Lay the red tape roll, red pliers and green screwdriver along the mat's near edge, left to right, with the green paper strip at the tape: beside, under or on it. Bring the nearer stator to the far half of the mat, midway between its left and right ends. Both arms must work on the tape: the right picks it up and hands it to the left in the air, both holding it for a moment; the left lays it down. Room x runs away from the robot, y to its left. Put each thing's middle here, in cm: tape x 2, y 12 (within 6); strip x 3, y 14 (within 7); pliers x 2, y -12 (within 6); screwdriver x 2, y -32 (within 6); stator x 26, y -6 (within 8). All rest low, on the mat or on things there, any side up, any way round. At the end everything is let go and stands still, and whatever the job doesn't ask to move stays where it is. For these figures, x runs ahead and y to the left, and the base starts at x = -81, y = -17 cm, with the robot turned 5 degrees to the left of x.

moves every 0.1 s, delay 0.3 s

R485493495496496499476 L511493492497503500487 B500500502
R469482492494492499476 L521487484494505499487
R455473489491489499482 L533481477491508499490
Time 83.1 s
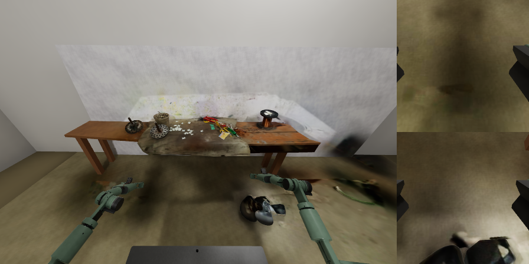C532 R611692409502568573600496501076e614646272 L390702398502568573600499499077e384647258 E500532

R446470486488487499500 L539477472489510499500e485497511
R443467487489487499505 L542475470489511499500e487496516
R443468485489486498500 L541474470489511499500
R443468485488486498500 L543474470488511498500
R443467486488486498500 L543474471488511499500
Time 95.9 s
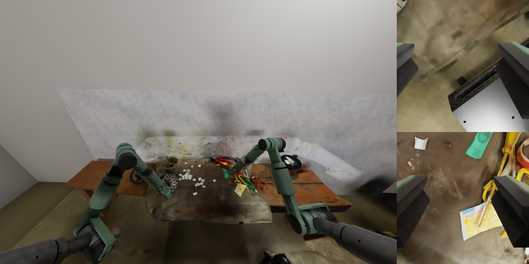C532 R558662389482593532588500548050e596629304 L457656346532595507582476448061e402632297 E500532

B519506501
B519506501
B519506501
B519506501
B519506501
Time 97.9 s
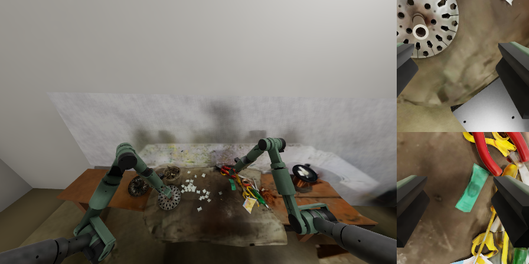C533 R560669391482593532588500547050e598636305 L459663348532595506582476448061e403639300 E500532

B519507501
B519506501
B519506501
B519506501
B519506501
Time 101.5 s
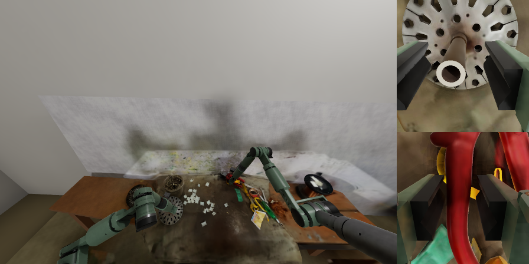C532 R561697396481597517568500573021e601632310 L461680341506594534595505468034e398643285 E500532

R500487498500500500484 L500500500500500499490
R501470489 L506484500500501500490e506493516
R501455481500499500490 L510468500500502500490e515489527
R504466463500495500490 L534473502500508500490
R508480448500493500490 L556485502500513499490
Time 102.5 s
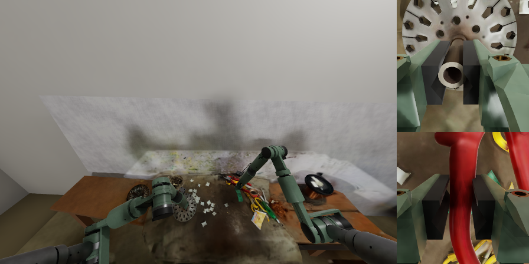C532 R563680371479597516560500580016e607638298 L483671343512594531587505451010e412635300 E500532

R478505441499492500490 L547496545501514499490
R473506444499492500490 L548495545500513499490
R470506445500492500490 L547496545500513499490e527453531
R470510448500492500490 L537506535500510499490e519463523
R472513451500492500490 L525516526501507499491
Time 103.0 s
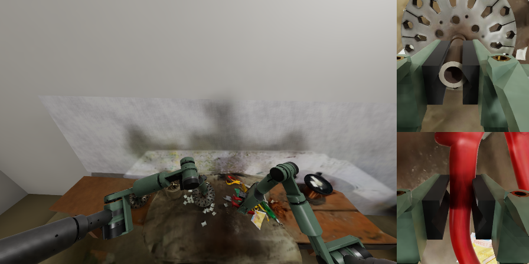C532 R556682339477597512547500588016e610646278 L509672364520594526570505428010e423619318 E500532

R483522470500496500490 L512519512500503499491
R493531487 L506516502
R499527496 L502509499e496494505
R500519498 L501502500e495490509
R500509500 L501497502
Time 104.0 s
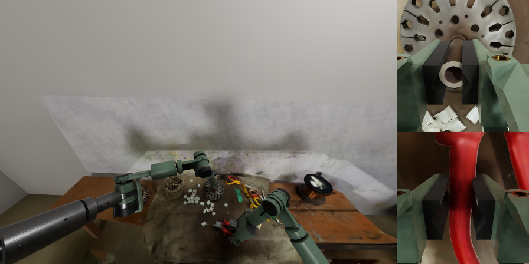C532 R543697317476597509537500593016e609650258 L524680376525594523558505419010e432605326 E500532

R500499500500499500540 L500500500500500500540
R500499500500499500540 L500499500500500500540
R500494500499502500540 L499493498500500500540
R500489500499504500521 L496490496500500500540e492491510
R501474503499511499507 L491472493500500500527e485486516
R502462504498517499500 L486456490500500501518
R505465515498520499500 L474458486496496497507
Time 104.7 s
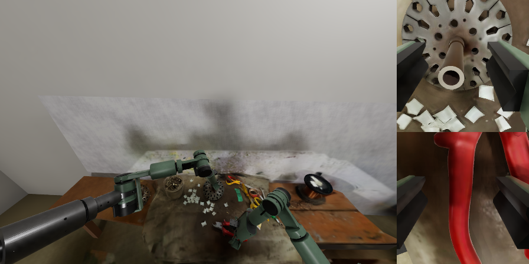C532 R544695317476597509538500593055e608649259 L524677376526594523558504419052e430604327 E500532

R509472525498521498500 L462465481492493493500
R515484538498521498500 L453481480488490490500
R518494547498522499500e496493535 L450493480485488488500
R521499551498522498500e500491537 L447499480483487488500
R522499552498521498500 L448498479484487487500
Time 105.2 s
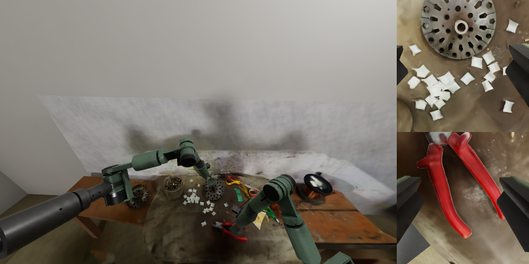C532 R547680325483598512567502575058e597648269 L512658369531593518564494423073e414603333 E500532

R521499552498522498500 L448498479484487487500
R521499552498522498500 L448499479484487488500
R521499552498522498500 L449498479484487488500
R522499552498522499500 L449498479484487487500
R519498546498519499500 L449498479484487487500
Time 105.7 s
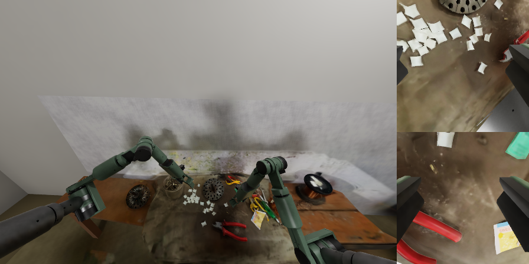C532 R557680351492599513591502541058e593643286 L485655358551586501574457447073e382617323 E500532

R516498540498516499500 L449498479484487488500
R508499522499509499500 L454498481485489489500
R502498506 L459498483487490490500e471509455
L478499490493494495500e487507473
L494501496498499499500
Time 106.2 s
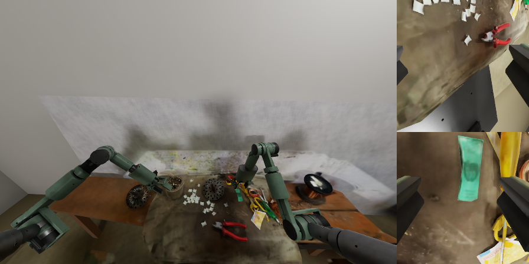C532 R567680374499599511600500507058e590636302 L460653347571570493568429481073e356625301 E500532

hold
hold
hold
hold
R502511496496500500486
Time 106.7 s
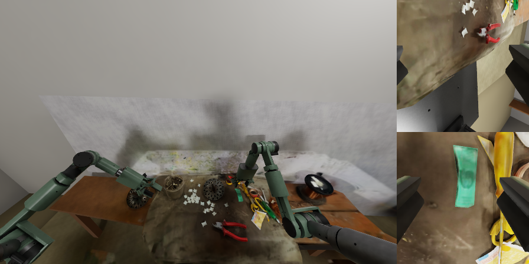C532 R568680375500599511600500505058e590635303 L451652344576565492564424492073e349627291 E500532

R504522492491501500486
R504530492490501500489
R502534494492501500500
R501532496496500500500
R500528498
R500520499
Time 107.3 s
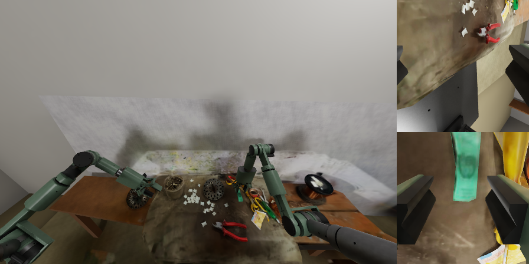C532 R569690372500600500600500504042e590634304 L451652344576565492564424492073e349627291 E500532

R500513499
R500506500
hold
hold
hold
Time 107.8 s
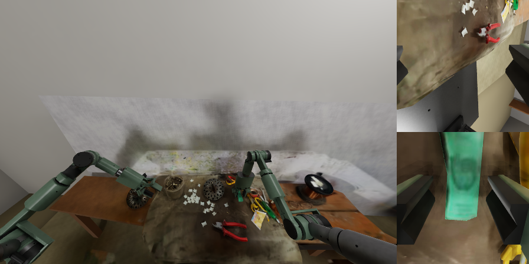C532 R570701372500600498600500504042e590636302 L451652344576565492564424492073e349627291 E500532

R500501500500500499500
R500503500
R500503501
R500502500
R500502500
R500503500
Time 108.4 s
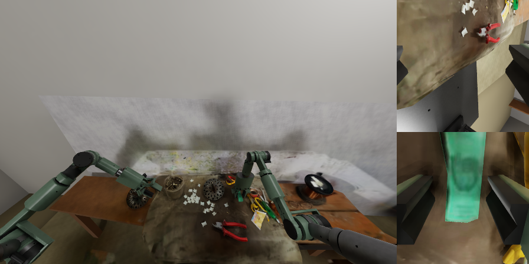C532 R569702371500600498600500504042e590636302 L451652344576565492564424492073e349627291 E500532

R500503500
R500500500
R500500500
hold
R500500500
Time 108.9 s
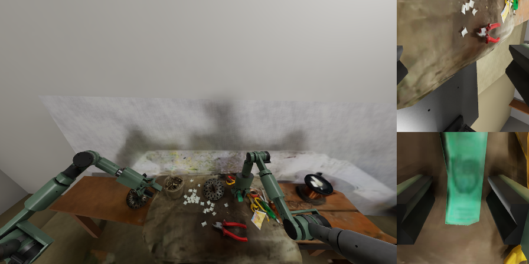C532 R569702372500600498600500504042e590636302 L451652344576565492564424492073e349627291 E500532

R500499499
R500498499
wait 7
R501500500500500500493
R501500500500500500493
R500499500500500500494
hold
hold
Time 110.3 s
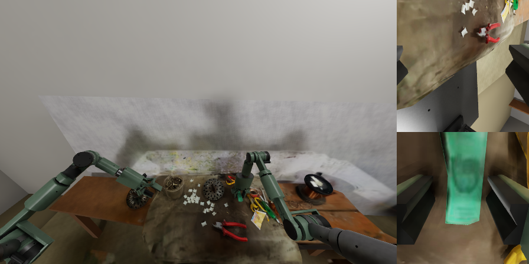C532 R569702372500600498600500504040e590636302 L451652344576565492564424492073e349627291 E500532

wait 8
R500501500
hold
hold
hold
hold
hold
hold
hold
R500500500500500500493
R500500500500500500493
R500500500500500500494
hold
hold
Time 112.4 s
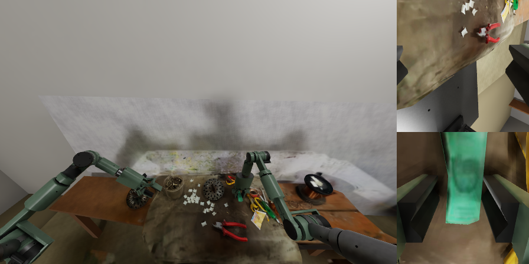C532 R569702372500600498600500504033e590636302 L451652344576565492564424492073e349627291 E500532

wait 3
R499484499
R498468498
R487465486501502502500
R477468473502503504500
R470481462502504505500
R466492458503505505500
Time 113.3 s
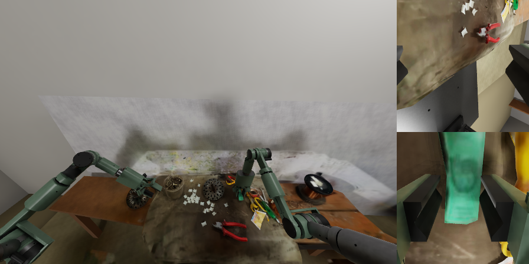C532 R568694370500600498600500503031e589636301 L451652344576565492564424492073e349627291 E500532

R461497459503505506500
R457498463502505506500e489510467
R453498469502505506500e491507474
R451499474503504506500
R448500478503504505500
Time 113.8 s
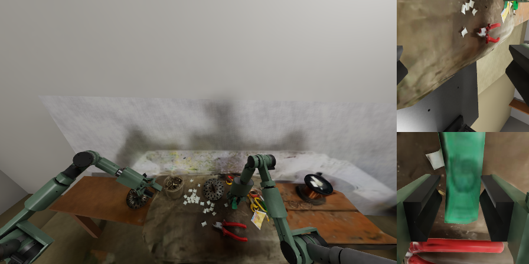C532 R551687351491600503599509494031e581641286 L451652344576565492564424492073e349627291 E500532

R447500482502505505500e486500483
R446500484503505506500e492500489
R448501486503503505500
R451501486502503505500
R454501487502504505500
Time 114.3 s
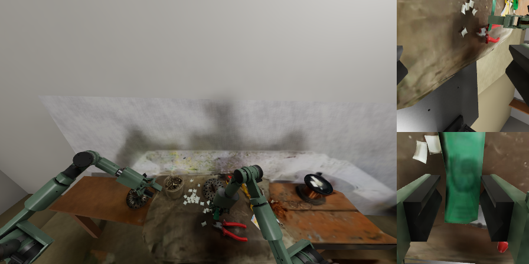C532 R524686339481598509597520485031e573642274 L451652344576565492564424492073e349627291 E500532

R459502488502504504500e497500497
R462501489502503504500e503501504
R465502491503502503500
R465502491502503503500
R466505490501502503500e498499503
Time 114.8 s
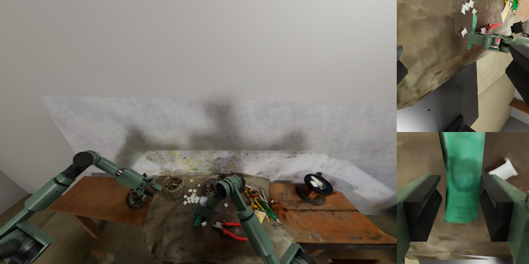C532 R499687331474595515593529479031e567642267 L451652344576565492564424492073e349627291 E500532

R470509492502502503500e503501507
R483515497
R494521499
R499518500e514504511
R500513499e517504518
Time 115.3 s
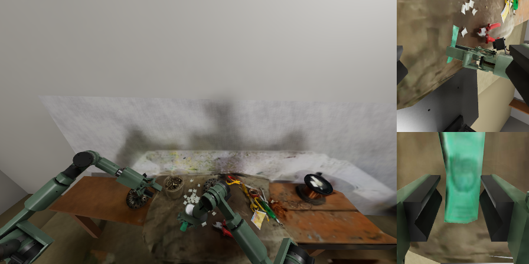C532 R483691327470593519590534475031e566642268 L451652344576565492564424492073e349627291 E500532

R501506502
hold
hold
hold
R500499500500500500534
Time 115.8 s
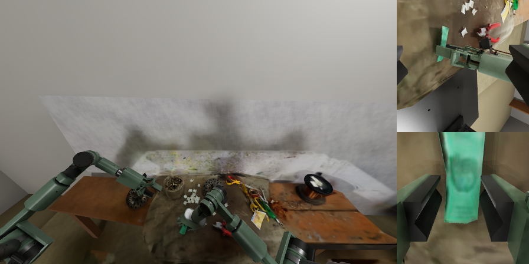C532 R483698327470593520591534475031e571643272 L451652344576565492564424492073e349627291 E500532

R500499500500500500534
R500494500500499500526e509499519
R500488500500497499509e510497528
R504471503501488497500
R507456503502483496500
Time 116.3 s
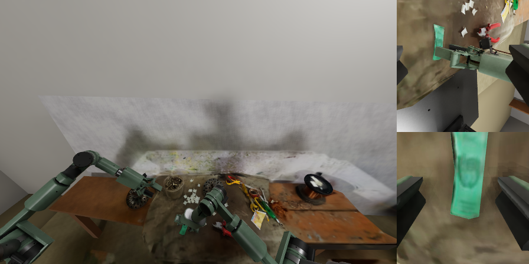C532 R482697327470593519590535475059e571643273 L451652344576565492564424492073e349627291 E500532

R523460509502480496500
R539470513501478495500e528489547
R551483517501480494500e540491544
R555490519502480495500
R558494518502481495500
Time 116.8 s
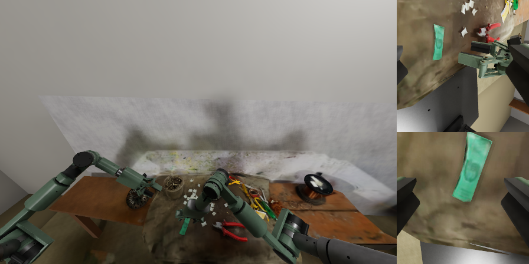C532 R489681329471595513596529502063e576639290 L451652344576565492564424492073e349627291 E500532

R558494518501482495500
R558494519501481495500
R557494520502481495500
R557496522502481495500
R556497523501481495500
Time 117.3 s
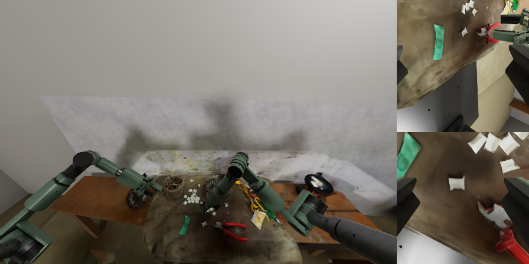C532 R518677337476597505590520539063e598634307 L451652344576565492564424492073e349627291 E500532

R556498525501481495500
R555499526501481495500e536484510
R554501528501482495500e533484508
R553502528501482495500
R553503530502481495500
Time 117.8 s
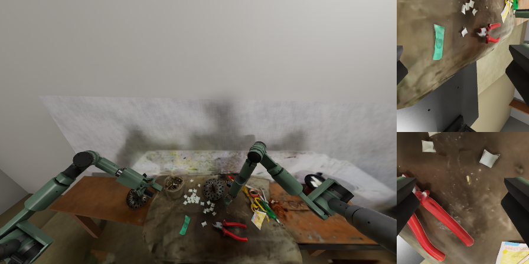C532 R547675349484599500570511570063e620626316 L451652344576565492564424492073e349627291 E500532

R552504531502481495500
R552504532501482495500
R551503532501482495500
R545502529502484495500
R540502525501486496500
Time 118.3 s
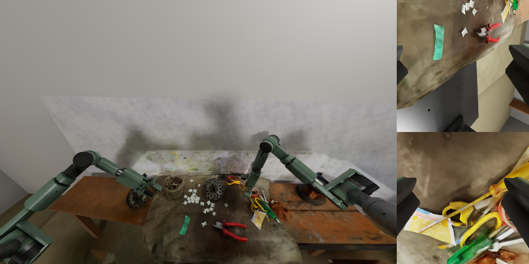C532 R575677365493600498540504592063e636617320 L451652344576565492564424492073e349627291 E500532

R522501513500492498500
R507500503e500502499
Re497504498
hold
hold
